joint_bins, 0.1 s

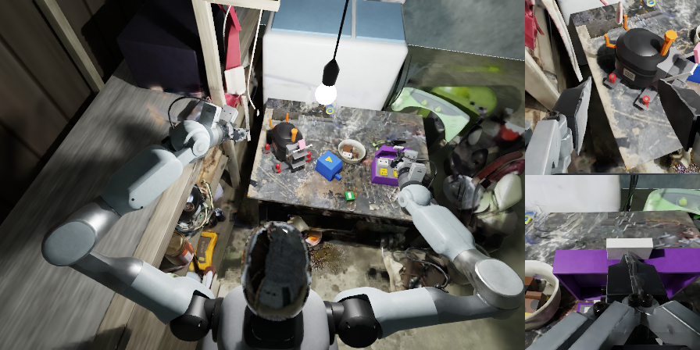R joints -94 -15 47 97 107 3 18, 658 -513 174, 94 -12 -33, -13 -99 -1, 0. L joints 84 45 -79 -101 -143 41 -18, 583 121 384, 68 -35 -64, -46 -89 0, 50. Camera -97 19 1188, 52 2 -85, 3 -100 -1

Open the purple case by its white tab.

118 119 134 118 135 129 124 0 128 128 128 128 128 128 128 137
